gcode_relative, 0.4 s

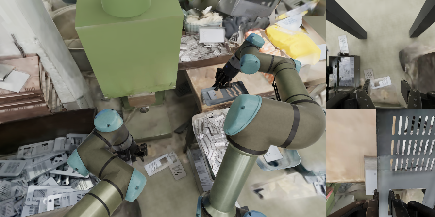R 653 -439 480, -1 37 -93, -100 0 1, 18. L 346 51 525, -12 -13 -98, 0 99 -14, 55. Camera 63 3 1358, 51 -13 -85, -24 -97 0

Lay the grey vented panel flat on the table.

T1 G91 G1 X95.5 Y-62.1 Z-1.0 A0.1 B-0.6 C0.0 S0.0
